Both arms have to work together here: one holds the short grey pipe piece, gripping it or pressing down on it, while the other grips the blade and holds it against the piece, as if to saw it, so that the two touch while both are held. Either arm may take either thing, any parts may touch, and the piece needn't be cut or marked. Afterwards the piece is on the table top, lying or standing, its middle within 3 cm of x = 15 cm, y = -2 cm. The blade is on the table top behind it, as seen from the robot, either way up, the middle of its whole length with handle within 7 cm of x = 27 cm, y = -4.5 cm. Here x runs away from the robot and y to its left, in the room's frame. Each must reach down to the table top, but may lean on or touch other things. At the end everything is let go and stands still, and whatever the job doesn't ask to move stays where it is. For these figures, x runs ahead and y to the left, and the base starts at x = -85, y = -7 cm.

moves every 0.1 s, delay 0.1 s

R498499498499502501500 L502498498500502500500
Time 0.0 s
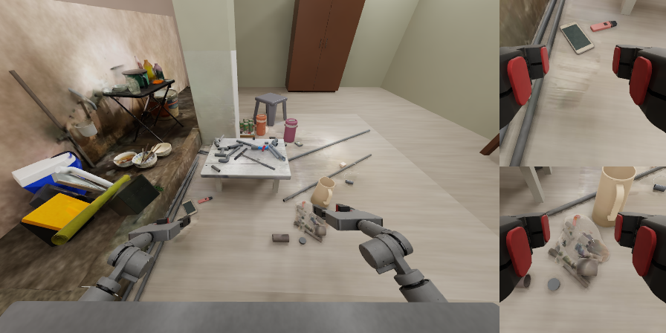C539 R604688395500565576600499500106e614635245 L395713393498568573600498504106e391636242 E500539

R497500494498504502500 L504498494500505501500
R492497490498509504500e494500503 L509494489500510501500
R489495486497512505500e486500505 L512492484499513500500
R484493482495516507500 L516489479499517500500
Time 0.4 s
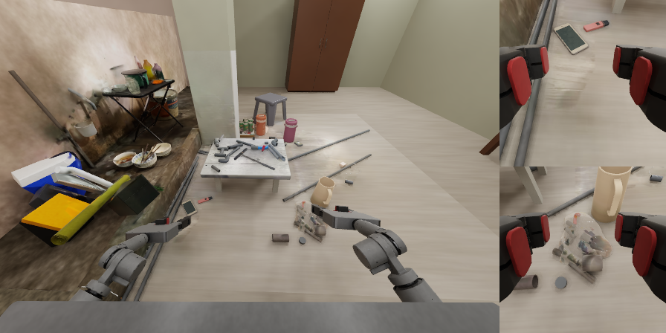C539 R601687393504567574599504491106e609635247 L397709390505568574600498495106e383634240 E500539

R480492479494520509500 L521485475500522501500
R476490477494522510500 L523484472500524501500
R475489475494523510500e463490525 L523483471500525501500
R475489475494524510500e470487530 L524482471500525500500
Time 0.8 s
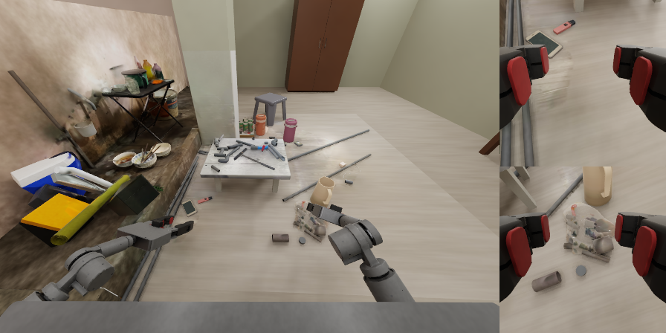C540 R587686379517575564588518456106e585636251 L406705377532567567591499458106e349623238 E500539

R477489476494524510500 L523481472500525500500
R477488476493523511500 L522482471500525501500
R474488475493523511500e486478539 L521481473500524501500
R475489476494523511500 L520479475500524500500
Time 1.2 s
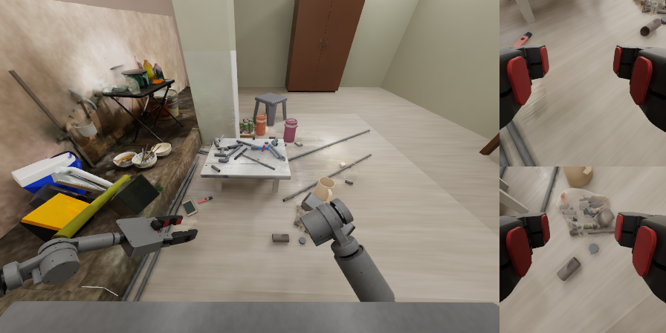C539 R580677374523583551567525430106e578625266 L421693368553566554571500430106e332595252 E500539

R477489476494523510500 L517477477500524500500e499481518
R476488475493524510500e502471543 L530470470500528499500e506504510
R476488476493523511500e503469540 L540465465500531497500
R476489476493522511500 L532472469500527498500
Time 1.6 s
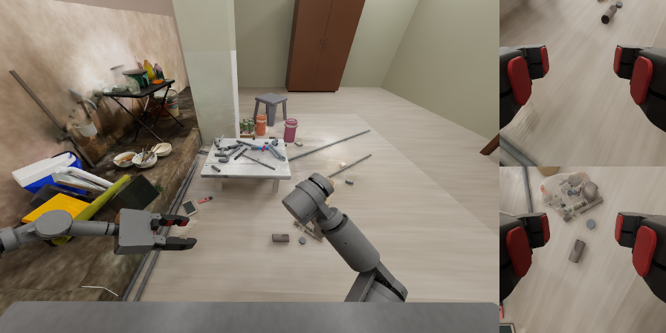C539 R569672364524591534533526409106e576614284 L429684358567567532542501409106e330584264 E500539

R477489476493523510500 L525478474501525500500
R476489475493523510500 L524479473501525500500
R476488476494523511500 L524477475501525500500
R476488476494523511500 L524479473500525501500
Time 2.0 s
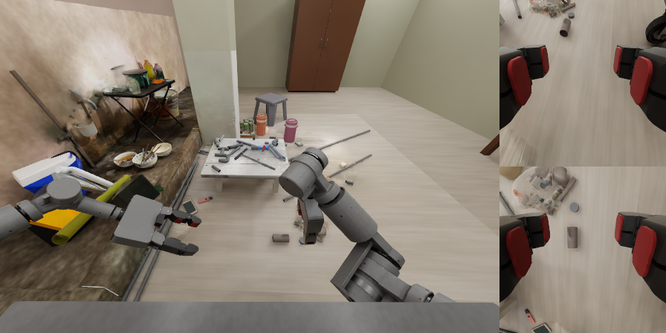C539 R560667354518597518494519402106e576602295 L441674347575566506505503400106e338588276 E500539

R476489476494522511500 L523479474500524501500
R480490479494519509500 L520481478501521500500
R483492481495517508500 L517484481501519500500
R486494485496514507500 L513488484500515501500e528497525
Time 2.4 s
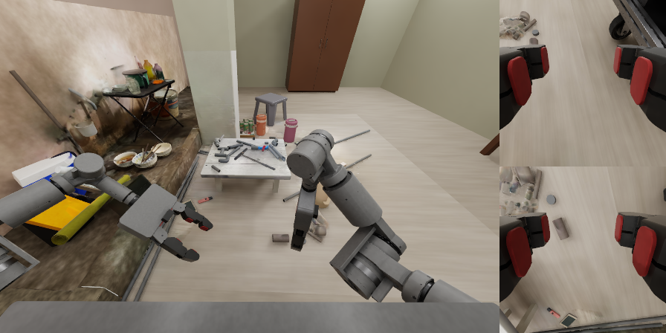C539 R550662345507600506461508408106e577596300 L452665336573566481471504404106e350587292 E500539

R490495488496510505500 L510490487500512501500
R494497492498506503500e509496505 L506494492500507500500
R497499494499504502500e511498505 L503497495500504500500
R499501496 L500500497
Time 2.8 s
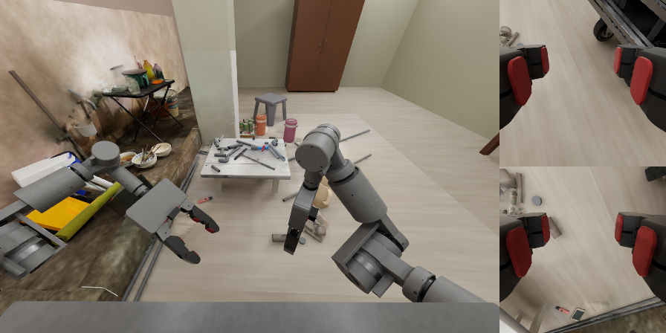C539 R546660341501600501449501414106e578595301 L457661332569566471457505410106e359586300 E500539

L498501499
L497502499
L497502499
L497501500
L497501499
L498501499
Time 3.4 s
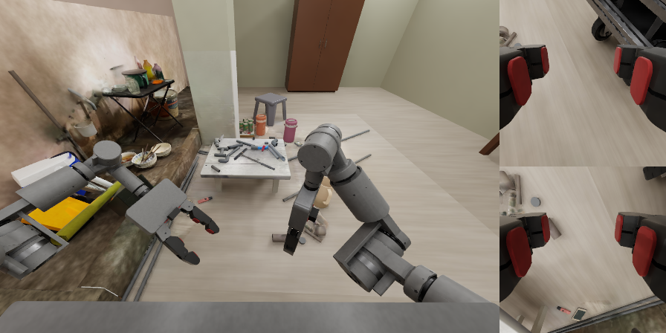C540 R543664336500600501447501415106e576599298 L454666328568566469455504411106e356590298 E500539

hold
B505501501
B510502500
B514503499
B518504499
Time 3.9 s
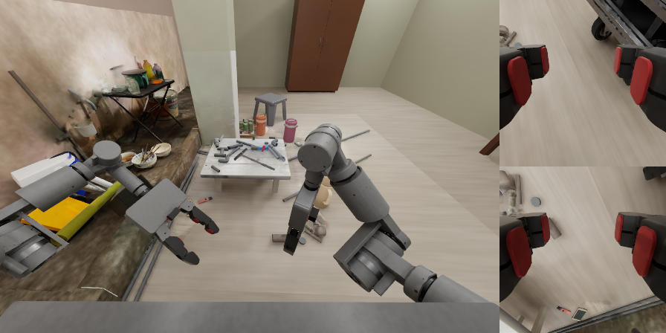C539 R546660341500600501448501415106e579595303 L456661333568567470456504410106e359585301 E500539

B519505499
B519506499
B519506499
B519506499
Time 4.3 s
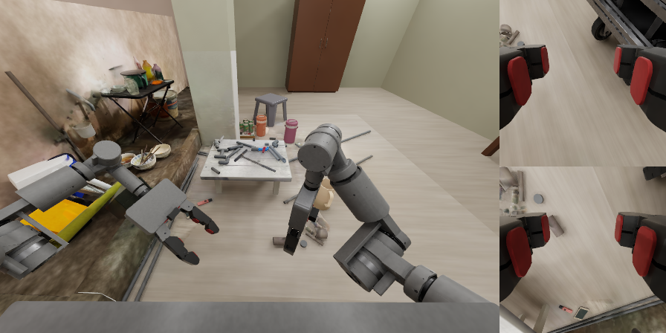C539 R546660340500600501447501415106e579595301 L456661333568567469455504411106e359585302 E500539

B519506499
B519506498
B519506498
B519506498
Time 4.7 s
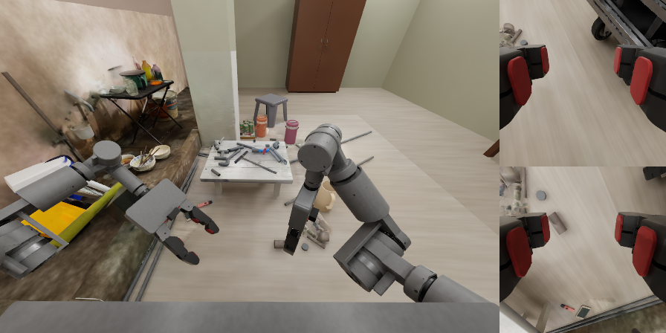C539 R544659340500600501448501414106e577594302 L454660331568567470457504410106e358584299 E500539

B519506498
B519506498
B520505498
B520505498
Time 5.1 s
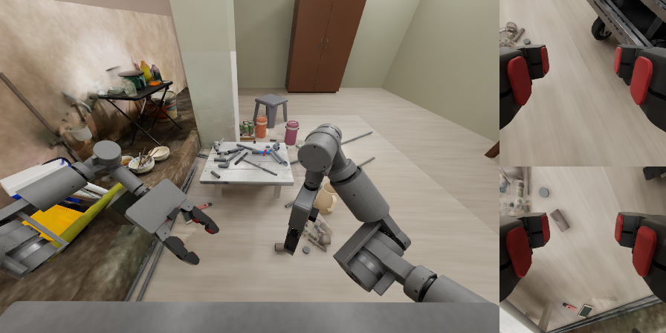C539 R544664340500600501447501415106e577599301 L454665332568567469455504411106e357589302 E500539

B520505498
B519506498
B519506498
B519506498
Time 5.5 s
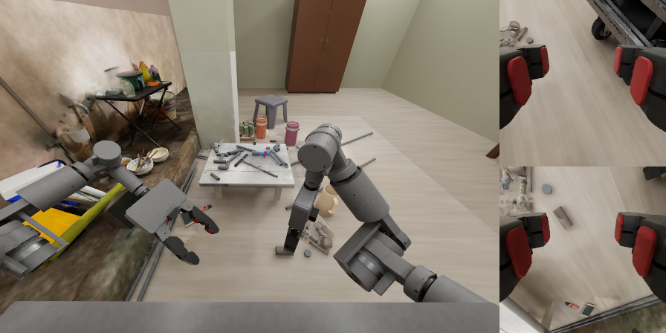C539 R545661339500600501447501415106e578595300 L456662331568567469455504411106e358586301 E500539

B519506499
B519506499
B519506498
B519506498
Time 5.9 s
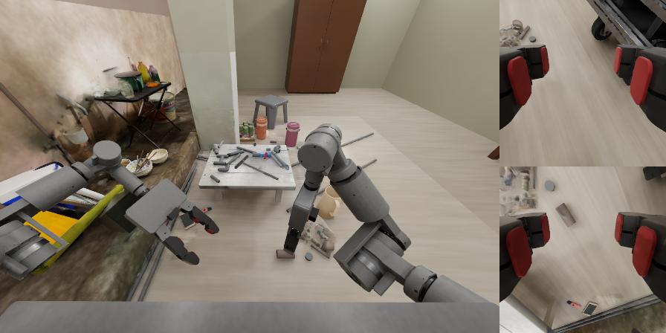C540 R543660335500600501447501415106e576595296 L453662327568567469456504410106e356586296 E500539

B519506498
B520506498
B520506498
B520506498
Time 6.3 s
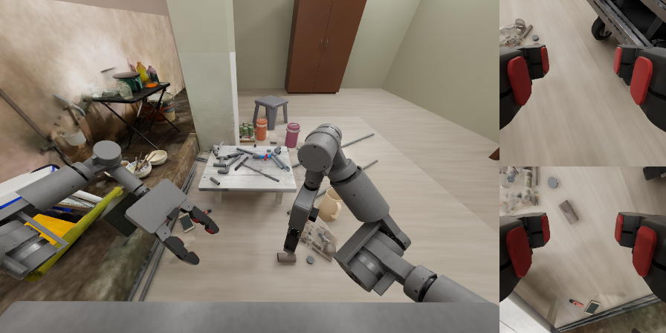C539 R541656339500600501447501415106e574591301 L451657331568567470456504410106e354582300 E500539

B519506498
B519506498
B519505498
B519505498
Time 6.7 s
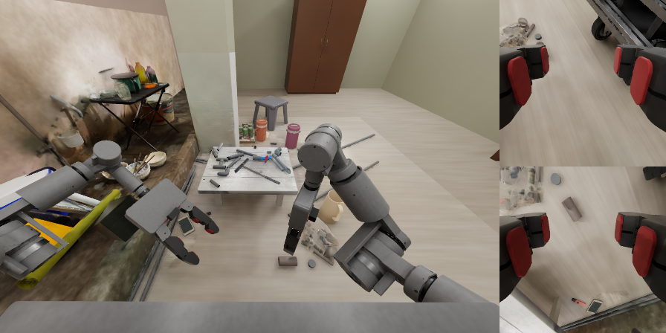C539 R546659340500600501447501415106e579594301 L457660332568567469455504411106e359584302 E500539

B519505498
B519506498
B519506498
B519506498
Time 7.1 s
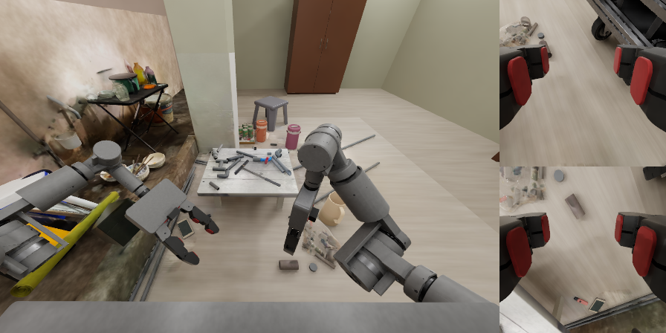C539 R544661339500600501447501415106e578596301 L455663331568567469456504410106e358587300 E500539

B520506499
B519506498
B520506498
B519506498
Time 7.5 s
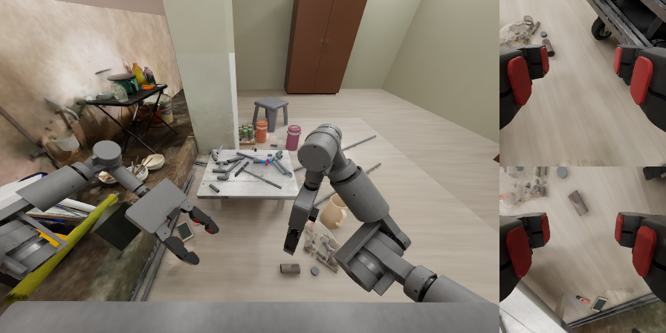C540 R546663337500600501448501414106e580598299 L457665328568567470457504410106e360589296 E500539

B519506498
B519506498
B519506498
B519506499
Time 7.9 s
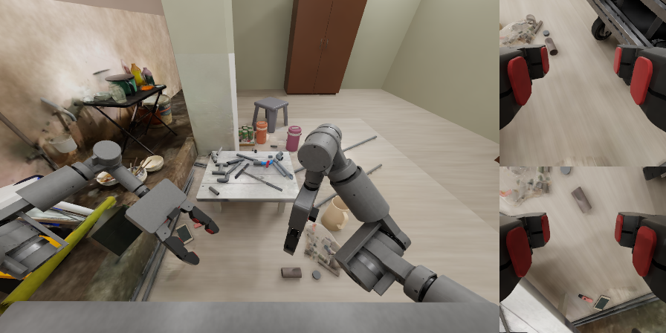C539 R540659336500600501448501415106e574594298 L451660328568567470456504410106e354584297 E500539

B520506499
B520506498
B520506498
B519505498
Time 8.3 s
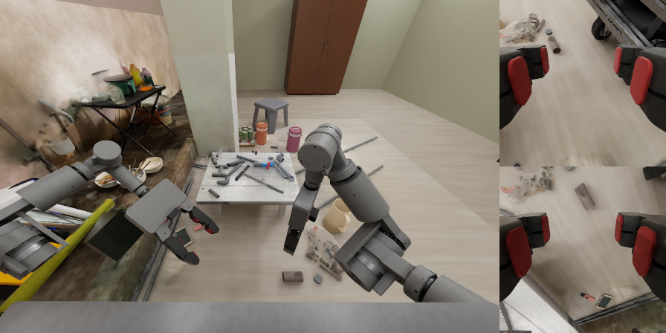C539 R542662337500600501447501415106e575597298 L452663329568567469455504411106e355587299 E500539

B519505498
B519505498
B519506498
B519506498
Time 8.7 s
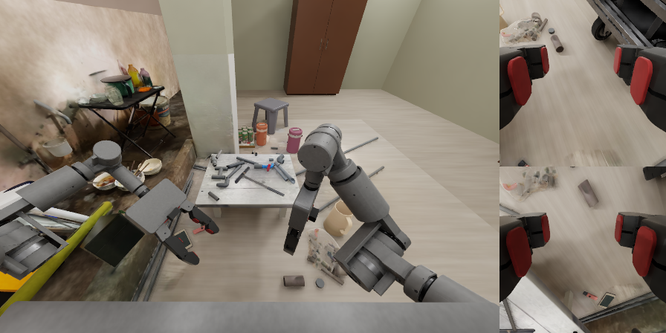C539 R545662338500600501448501415106e579597299 L456664329568567470456504410106e359588297 E500539

B519506498
B519506498
B519506498
B519506498
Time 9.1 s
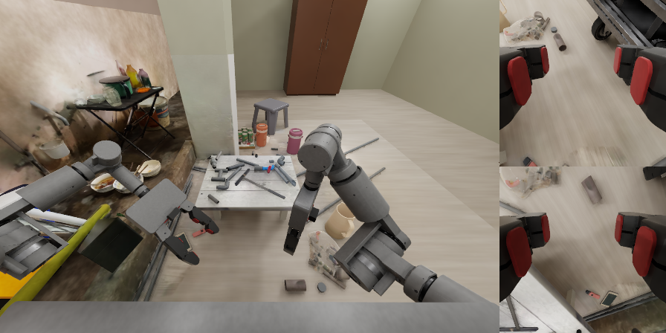C539 R545662337500600501448501415106e579597298 L456663328568567470456504410106e359587297 E500539

B519506498
B519506498
B519506498
B520506499
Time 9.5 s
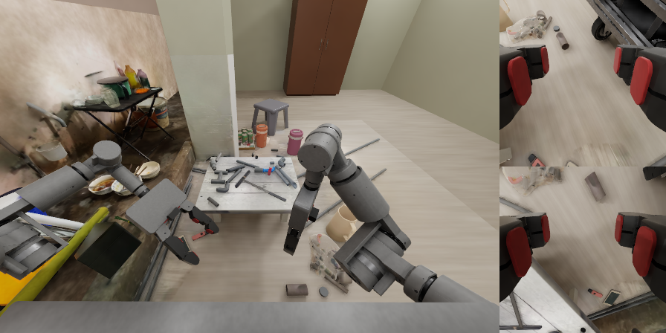C539 R546660338500600501448501415106e580595300 L457662330568567470456504410106e360586298 E500539

B520506499
B520506498
B519506498
B519506498
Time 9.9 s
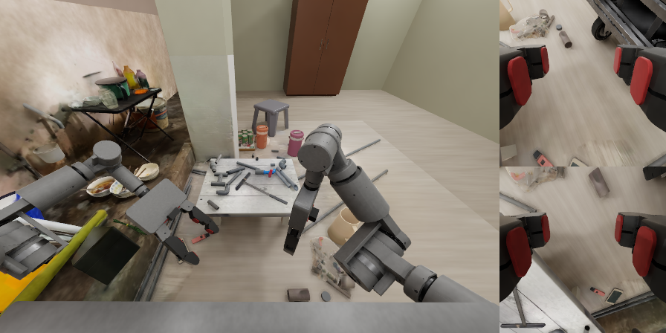C539 R545661338500600501447501415106e578596299 L455663330568567469455504411106e358587299 E500539

B519506498
B519505498
B519505498
B519505498
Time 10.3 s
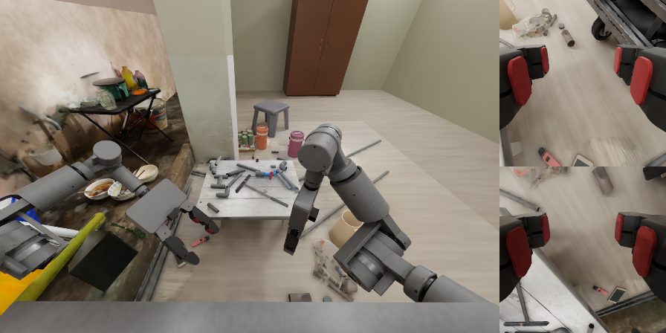C540 R544663338500600501447501415106e577597300 L454664331568567469455504411106e357588300 E500539

B519506498
B519506498
B519506498
B519506498
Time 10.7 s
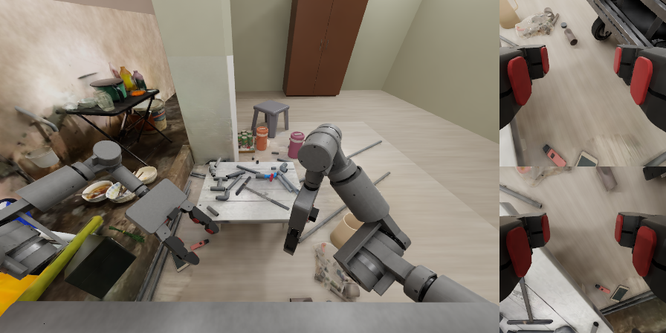C539 R546663342500600501447501415106e579597303 L457664335568567469455504411106e359588304 E500539

B519506498
B519506498
B520506498
B520506499
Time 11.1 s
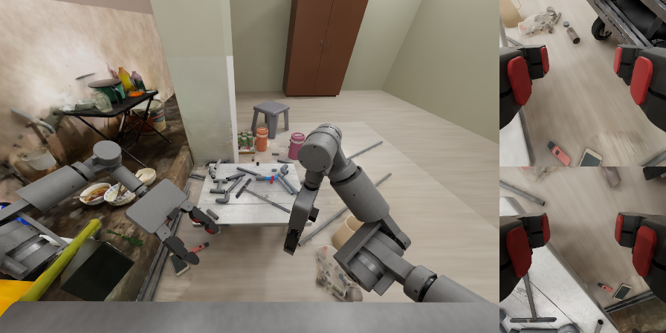C540 R544668337500600501447501415106e577602299 L454669330568567469455504411106e357593299 E500539

B520506499
B519506498
B519506498
B519506498
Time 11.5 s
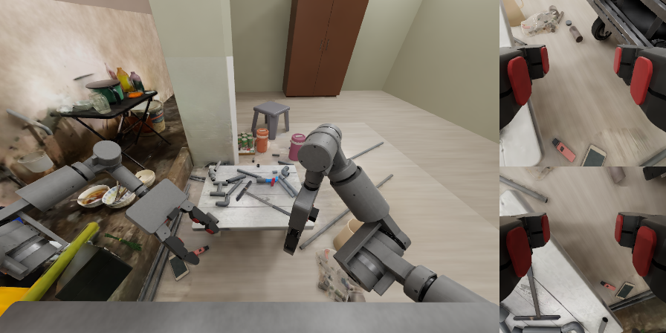C539 R547657341500600501449501414106e581592303 L458658331569567471458504410106e361582298 E500539

B519506498
B519506498
B519506498
B519506498
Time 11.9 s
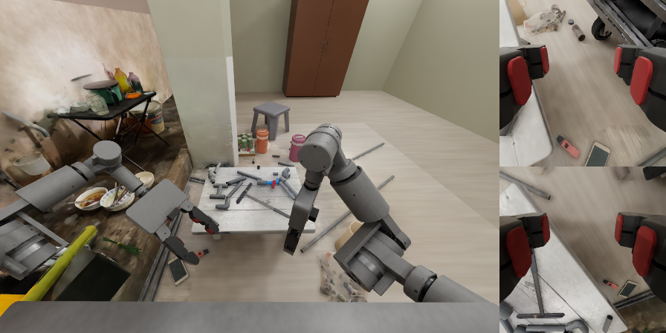C539 R544661339500600501447501415106e577595300 L454662331568567469456504411106e357586300 E500539

B519505498
B519505498
B519505498
B519506498
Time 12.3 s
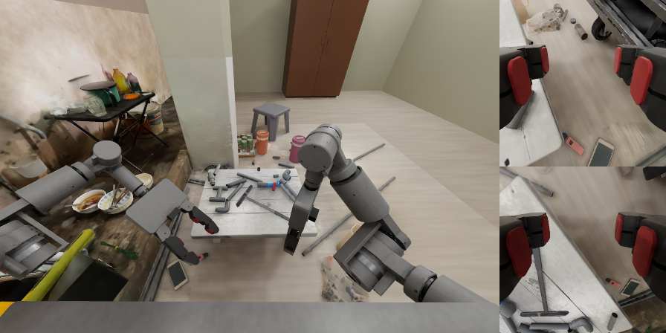C539 R547662336500600501447501415106e580597298 L457663328568567469456504410106e360587297 E500539

B519506498
B519506499
B519506499
B520506498
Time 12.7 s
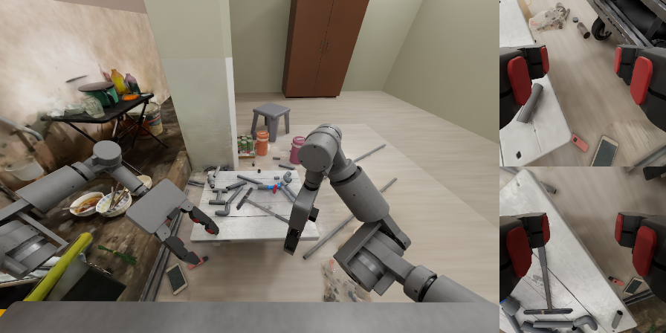C540 R547662339500600501449501414106e581597301 L458663330569567470457504410106e361587298 E500539

B520506498
B520506498
B519506498
B519506498
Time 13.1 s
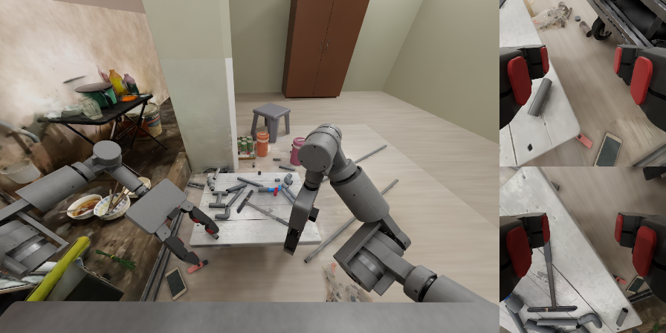C539 R543661338500600501447501415106e576596299 L453662331568567469455504411106e356586301 E500539

B519506498
B519506498
B519506498
B519506498
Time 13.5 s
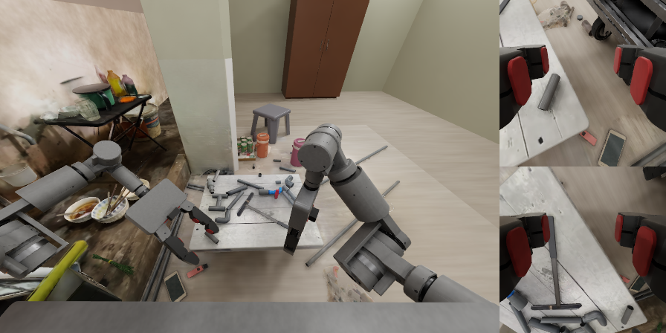C539 R549663338500600501448501415106e582598300 L459665330568567470456504410106e363589298 E500539

B519506498
B519506499
B519506499
B519506498
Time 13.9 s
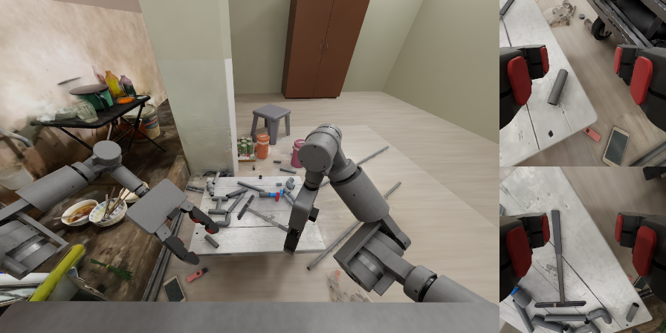C539 R544661337500600501447501415106e577596298 L455663330568567469455504411106e357587299 E500539

B519506498
B519505498
B519505498
B519506498
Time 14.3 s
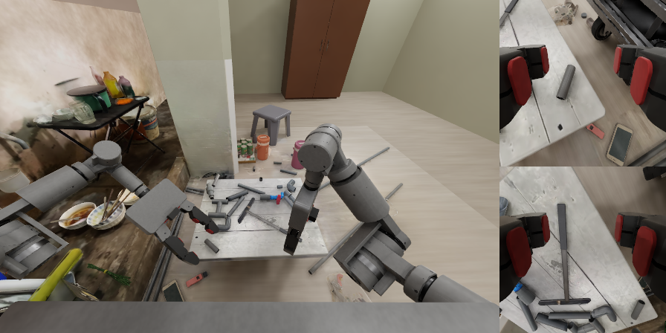C539 R546659341500600501448501415106e579594302 L456660332568567470456504410106e359584300 E500539

B519506498
B519506498
B520506498
B520506498
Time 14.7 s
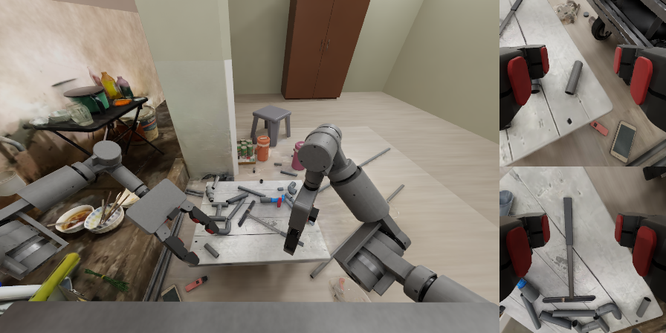C539 R546659341500600501448501414106e579594302 L456660332568567470456504410106e359584300 E500539

B520506498
B514505499
B509503499
B505502499
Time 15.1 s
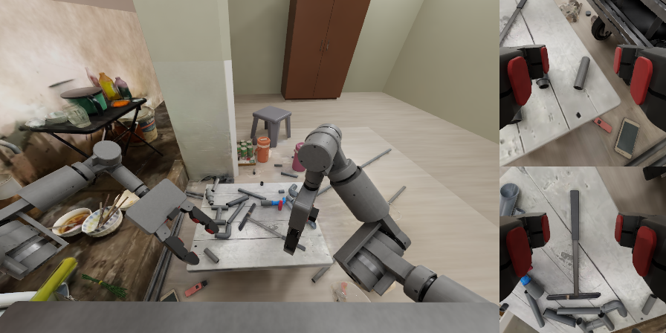C540 R546664336500600501448501415106e580598297 L457665327568567470456504410106e360589295 E500539

hold
hold
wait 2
R499501499 L501506500500501500460
R498503498 L501512499500502500460
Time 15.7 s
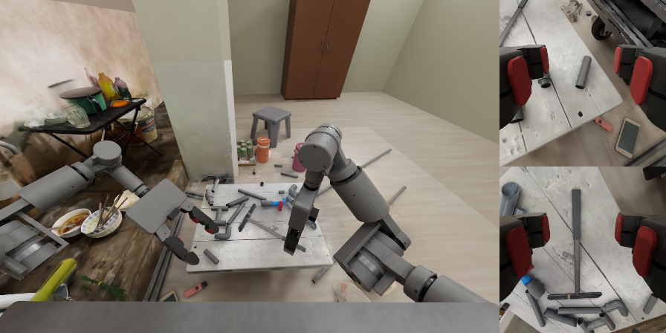C540 R543663337500600501447501415106e576598298 L453665329568566469455504411083e356589299 E500539

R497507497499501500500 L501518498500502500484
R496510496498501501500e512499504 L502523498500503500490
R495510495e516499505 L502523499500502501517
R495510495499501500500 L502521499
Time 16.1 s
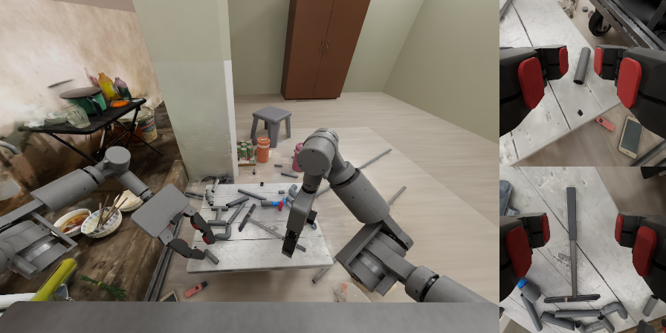C540 R541667335500600499446499416106e577599298 L453673328566567466452504413048e360591300 E500539

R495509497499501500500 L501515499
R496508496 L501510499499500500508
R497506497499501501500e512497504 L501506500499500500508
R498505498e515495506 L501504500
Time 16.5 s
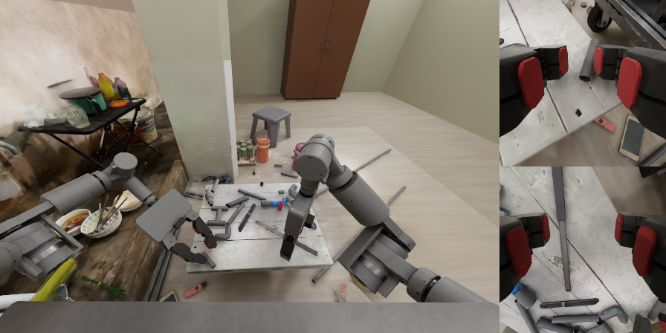C540 R539670333499600498445498416106e579600298 L454679328566567465451503413048e363593301 E500539

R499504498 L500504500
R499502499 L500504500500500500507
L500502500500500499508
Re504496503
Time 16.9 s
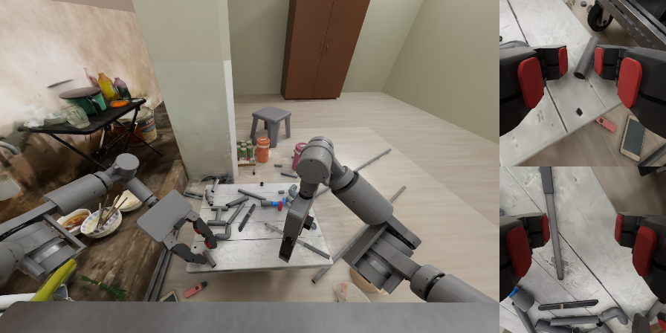C540 R539672333499600497445497417106e583599299 L454681328566567465451503413050e364593301 E500539

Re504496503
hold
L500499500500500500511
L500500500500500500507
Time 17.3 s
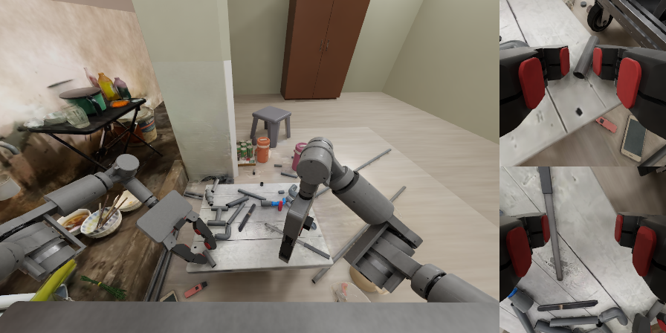C540 R539672333499600497445497417106e583599299 L454681328566566465451503413049e364594301 E500539

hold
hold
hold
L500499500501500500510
